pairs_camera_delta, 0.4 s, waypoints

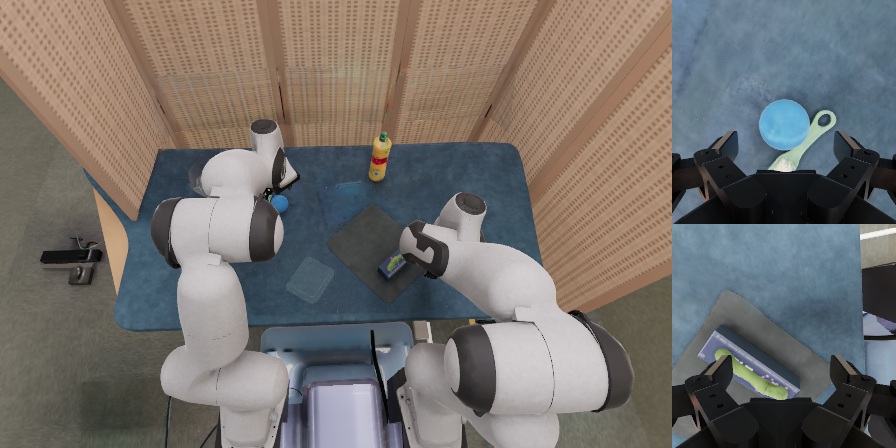R 274 109 1128, -7 48 88, -15 86 -48, 85. L -197 -99 1284, -2 48 88, -75 58 -34, 85. Camera 1176, 2 -48 -87

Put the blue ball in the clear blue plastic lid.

R: rotation rx=+0.0 ry=+0.1 rz=+0.1 grip=-1 | L: position x=-3 y=+26 z=+53 rotation rx=+0.1 ry=+0.0 rz=+0.0
